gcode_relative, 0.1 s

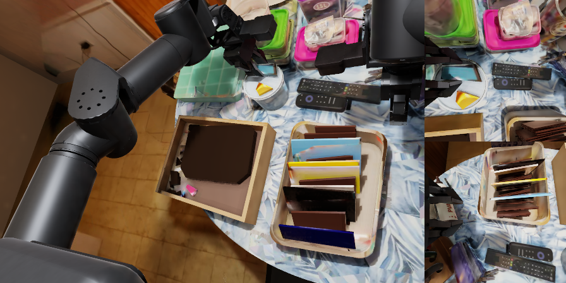R 422 -194 161, -23 2 -97, 97 -9 -23, 32. L 599 125 128, -2 -16 -99, -98 18 -1, 31. Camera 156 -173 743, 29 53 -79, 16 -85 -51

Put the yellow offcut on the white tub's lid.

T1 G91 G1 X0.0 Y0.0 Z0.0 A0.0 B0.0 C0.0 S32.8
T2 G91 G1 X0.6 Y0.3 Z0.3 A0.0 B0.0 C0.0 S13.6
